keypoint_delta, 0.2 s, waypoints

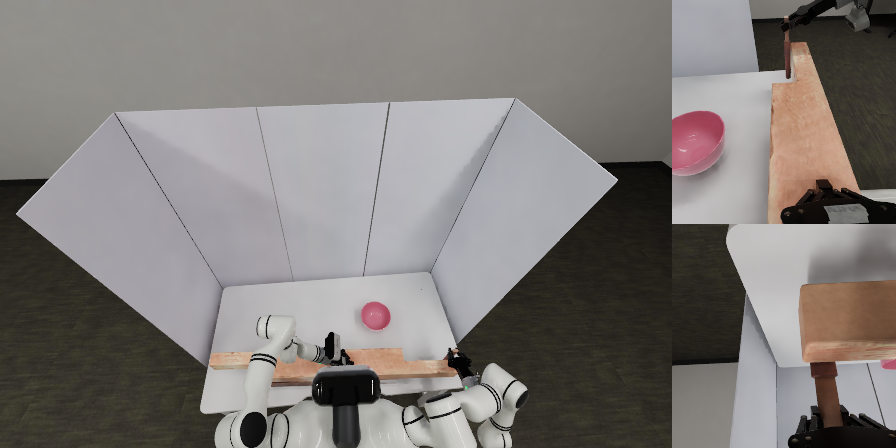R 496 1218 367, -2 43 90, -100 0 -2, 24. L 70 1264 334, 71 70 2, 3 0 -100, 0. Camera 1421, 0 75 66, 100 -1 0

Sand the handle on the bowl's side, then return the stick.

R476500501476500499524500500 L500500500496504500496504500
